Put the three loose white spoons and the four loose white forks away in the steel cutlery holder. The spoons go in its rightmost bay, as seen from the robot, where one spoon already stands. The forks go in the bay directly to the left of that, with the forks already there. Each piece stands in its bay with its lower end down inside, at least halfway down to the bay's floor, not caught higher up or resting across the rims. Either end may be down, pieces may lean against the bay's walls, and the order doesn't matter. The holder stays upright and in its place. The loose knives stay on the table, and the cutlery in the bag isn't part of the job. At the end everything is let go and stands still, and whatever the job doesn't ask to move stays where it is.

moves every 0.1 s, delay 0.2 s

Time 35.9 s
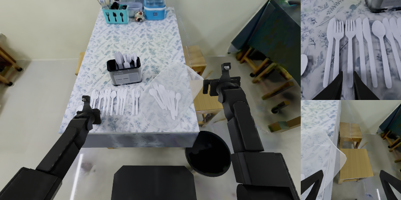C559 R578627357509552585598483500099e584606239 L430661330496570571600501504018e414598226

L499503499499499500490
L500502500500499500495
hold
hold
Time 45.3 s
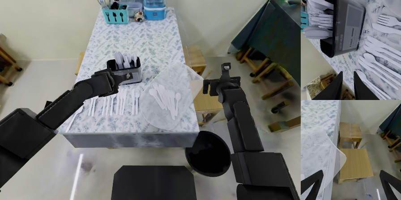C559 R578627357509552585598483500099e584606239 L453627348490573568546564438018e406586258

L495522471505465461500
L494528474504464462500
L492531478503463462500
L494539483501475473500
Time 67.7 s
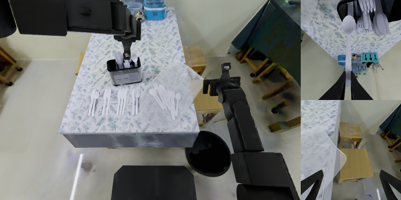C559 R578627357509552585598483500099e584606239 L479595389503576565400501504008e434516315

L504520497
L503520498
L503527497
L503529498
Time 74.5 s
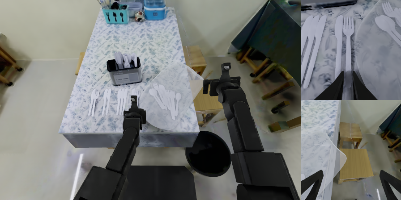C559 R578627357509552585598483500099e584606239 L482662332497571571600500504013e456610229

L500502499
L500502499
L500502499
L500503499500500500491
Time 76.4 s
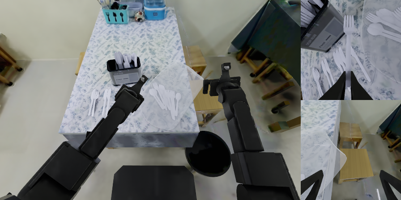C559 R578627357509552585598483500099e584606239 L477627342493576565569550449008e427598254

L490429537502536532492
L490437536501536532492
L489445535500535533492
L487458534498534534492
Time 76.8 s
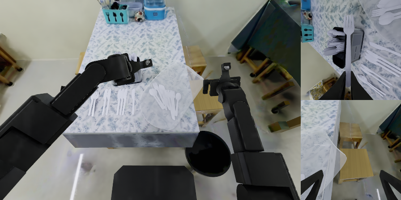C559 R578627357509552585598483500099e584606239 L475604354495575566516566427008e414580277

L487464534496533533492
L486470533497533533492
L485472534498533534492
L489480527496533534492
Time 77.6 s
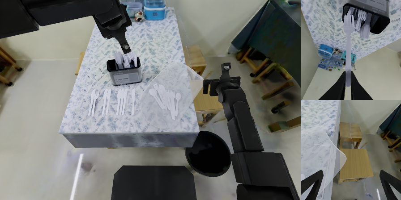C559 R578627357509552585598483500099e584606239 L468578379494576564405514473008e418515309

L502520517499504506492
L502522514
L501520509
L503512504
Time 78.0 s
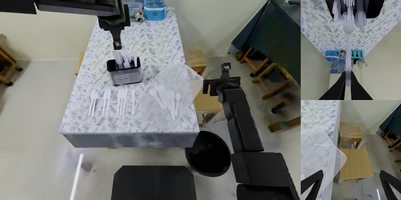C559 R578627357509552585598483500099e584606239 L467582386491576564401501485008e427504312

L503507501
L504505499
L504505498
L504505498
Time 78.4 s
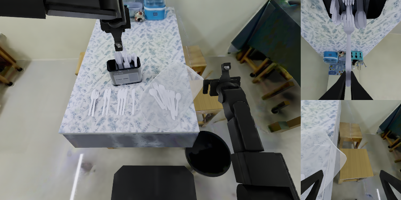C559 R578627357509552585598483500099e584606239 L467584387491576564401501485008e428506313

L503505498
L502503498
L501501499
hold
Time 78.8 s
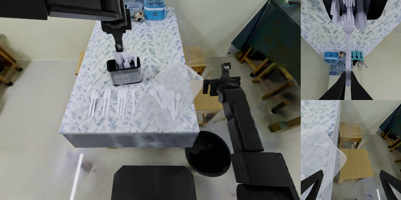C559 R578627357509552585598483500099e584606239 L468585387491576564401500486008e429507313

hold
L501504503
L502508506
L501512508
L499513509
L497512507
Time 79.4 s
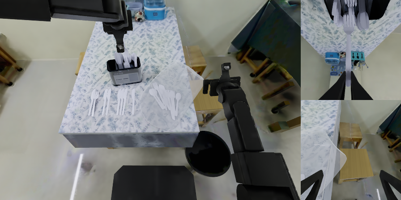C559 R578627357509552585598483500099e584606239 L469587388492577564401500487008e430508313

L496512504
L497514502
L498514501
L499513501
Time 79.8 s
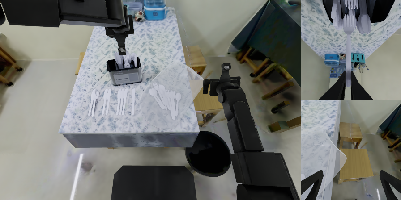C559 R578627357509552585598483500099e584606239 L469591389491577563401500486008e432511314

L498512501e499514500
L498513501e499515500
L499516500
L498516501
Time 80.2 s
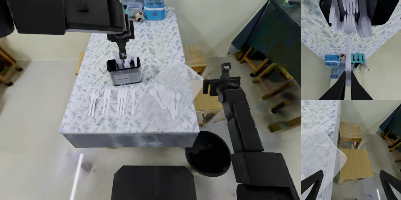C559 R578627357509552585598483500099e584606239 L470597390491576564401499487008e433516315

L499516502
L500521502
L499526501
L498528501
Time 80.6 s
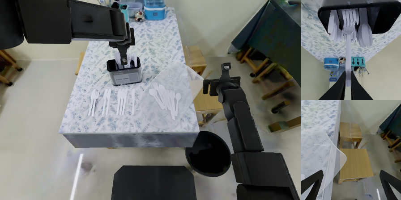C559 R578627357509552585598483500099e584606239 L469604389491577563401500487008e434522315

L498527501
L497525502
L497524502
L496520501
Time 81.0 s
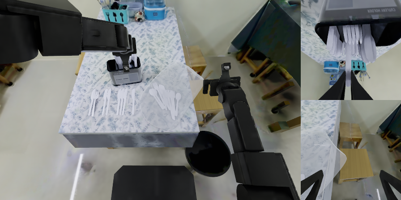C559 R578627357509552585598483500099e584606239 L470615389492577563401500487008e437529315

L497517501
L497510502
L497507503
L496503503
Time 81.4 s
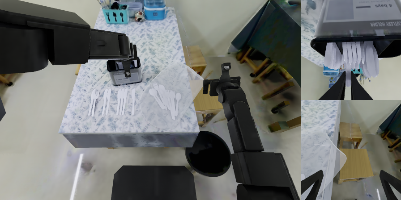C559 R578627357509552585598483500099e584606239 L470622388491577563401500486008e439534315

L497501502
L497500501
L497500501
L497500501
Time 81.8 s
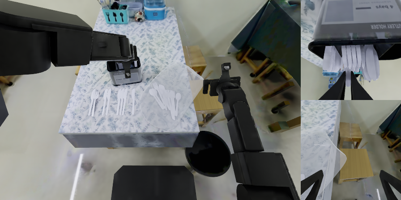C559 R578627357509552585598483500099e584606239 L470623389491577563401500486008e439535315

L498500501
L497500501
L498500501
L498501501
L498500501
L498500500
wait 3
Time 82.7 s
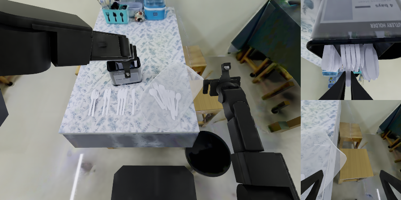C559 R578627357509552585598483500099e584606239 L469623389491577563401500486008e439535315

L501501500500500500514
L501500500500500500512
L499494495500498498510
L498488489501495496500
L497484477502486485500
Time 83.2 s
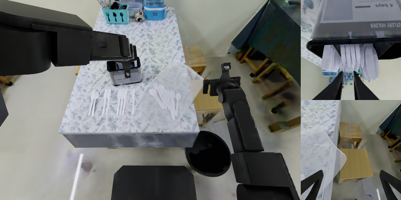C559 R578627357509552585598483500099e584606239 L469622389490576564401499485018e438535315

L492484468502477477500
L483491458503470469500
L480500450503466464500
L476505447503464461500
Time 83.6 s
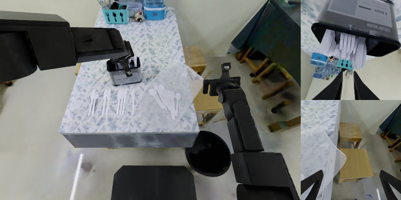C559 R578627357509552585598483500099e584606239 L463615381488573567414527455018e421541306

L474503452505464462500
L473504457506464463500
L471508458505464463500
L471513459504464463500e478541427
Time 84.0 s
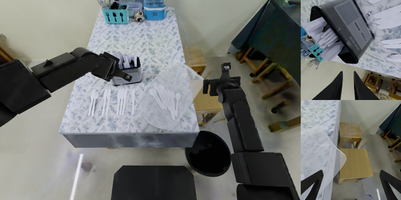C559 R578627357509552585598483500099e584606239 L452618362491574567473563427018e401562281

L470515460504464464500e486538427
L473518462504463463500
L473519464504464465500
L475522469504464464500
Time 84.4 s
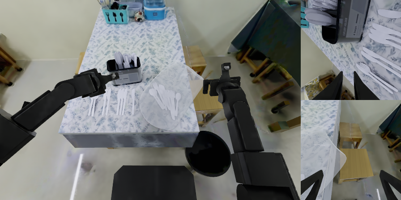C559 R578627357509552585598483500099e584606239 L441625348494573568539565434018e395576257

L481525471504464462500
L487531475504464461500
L484537477503463463500
L483545482501474475500
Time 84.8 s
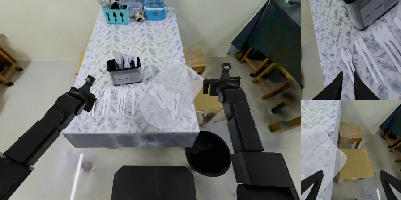C559 R578627357509552585598483500099e584606239 L431634336495571570591532473018e398587235

L486550484499485486500
L489546489498493494500
L493540493498496498500
L499530496498498499500
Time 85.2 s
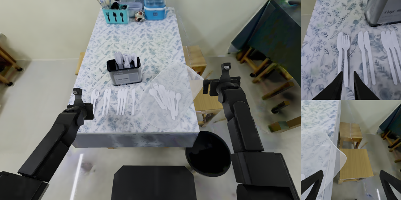C559 R578627357509552585598483500099e584606239 L425650330496569572600502504018e409595224

L501522498
L503512499
L503505501
L503501503
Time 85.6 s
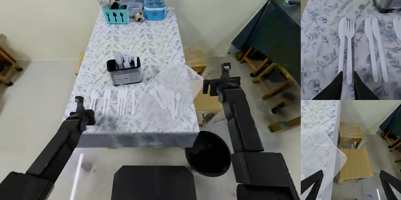C559 R578627357509552585598483500099e584606239 L424659327494571570600502506018e411596223

L504500504
L503500503
L503500504
L503500503
L502500502
hold
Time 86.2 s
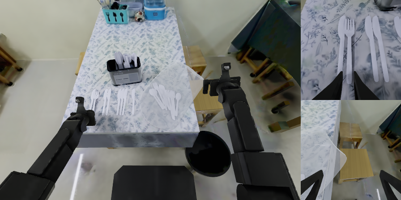C559 R578627357509552585598483500099e584606239 L424659328495571570600502506018e411597224

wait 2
L501506500
L501511501
L501513500499501499496
L499510499
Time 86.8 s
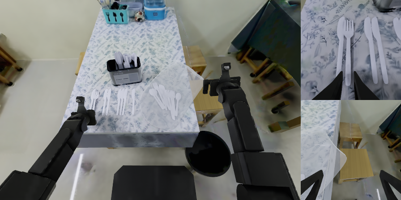C559 R578627357509552585598483500099e584606239 L425660328495570571600501506018e412597224

L497505499499499500491
L498502499500499500494
hold
hold
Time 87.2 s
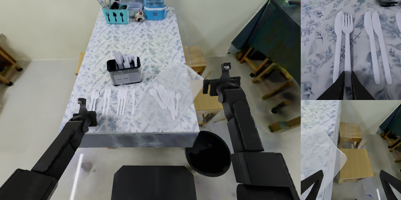C559 R578627357509552585598483500099e584606239 L425663328496571571600501505009e412597225

hold
hold
L500501500499500500491
L500501500499500500491
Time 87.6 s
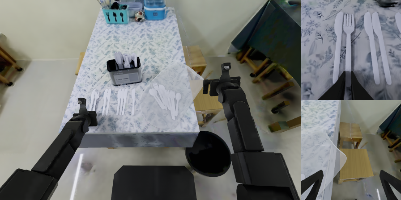C559 R578627357509552585598483500099e584606239 L425663328496571571600501505009e412597225

L499500501500500500492
L500500501500500500492
L499500500500500500492
L500494500
L500489500
L503472502500507506492
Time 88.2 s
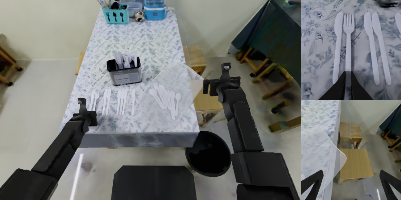C559 R578627357509552585598483500099e584606239 L425663328496571570600500505008e412597225

L506457506501513513492
L510435515503522522492
L516426520502527525492
L525420528503531527492
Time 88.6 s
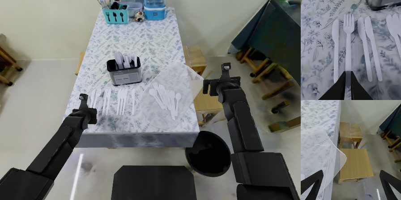C559 R578627357509552585598483500099e584606239 L427655329495574568599511495008e408594227

L527417536504532528492
L530423535502533528492
L529428533502533530492
L529430535502534532492
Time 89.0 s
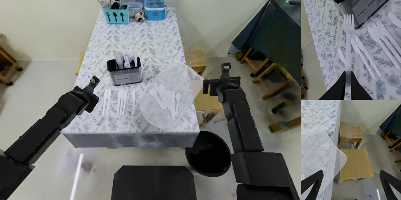C559 R578627357509552585598483500099e584606239 L437627339495575566573548451008e396582244

L529433536501536533492
L528437537501537534492
L523442537501536534492
L521453536500535535492
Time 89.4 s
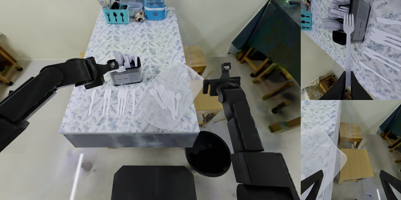C559 R578627357509552585598483500099e584606239 L450602352497575566511566426008e394565269

L521461537499534534492
L525469534497535533492
L521473533497535534492
L517480530497535535492
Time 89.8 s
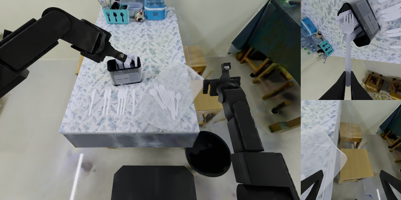C559 R578627357509552585598483500099e584606239 L458586366495575566442552437008e401542292

L515485527497535536492
L510495523498531532492
L506503521498526528492
L501513519499513516492
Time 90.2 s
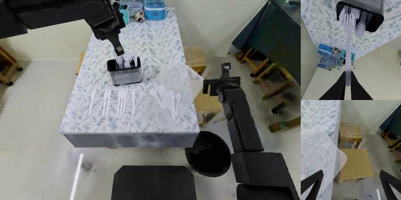C559 R578627357509552585598483500099e584606239 L466578376495576565406519471008e413516306

L501521519500502506492
L502521515
L500521511
L499514504
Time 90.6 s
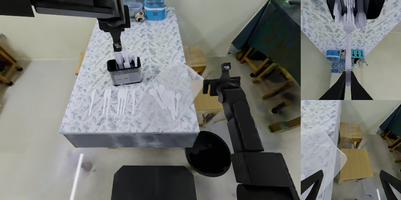C559 R578627357509552585598483500099e584606239 L469582384493575565401502487008e425505311

L498508502
L499505500
L499504500
L499505499
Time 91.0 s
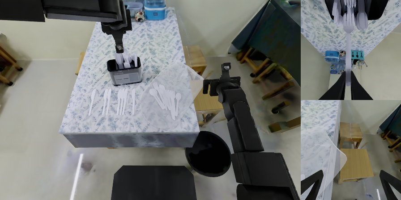C559 R578627357509552585598483500099e584606239 L469584386492575565401501486008e427508312

L499505499
L500505498
L499504499
hold
hold
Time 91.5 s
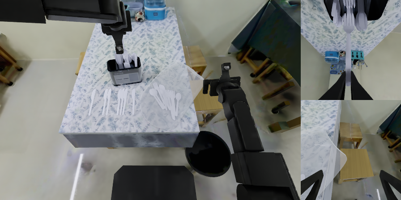C559 R578627357509552585598483500099e584606239 L468585386492575565401501486008e427508312

hold
L501504503
L501507507
L501510510
L502511511
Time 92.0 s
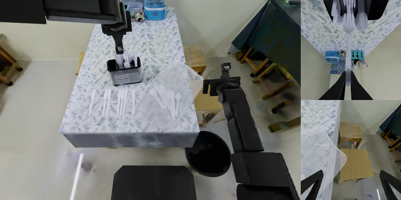C559 R578627357509552585598483500099e584606239 L468586387492575566401501487008e428509313

L500512507
L499513503
L499514500
L501513500
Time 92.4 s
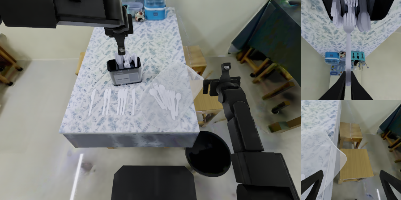C559 R578627357509552585598483500099e584606239 L469591389492576565401501487008e430512314

L502512501
L502512501
L501513501
L500514500
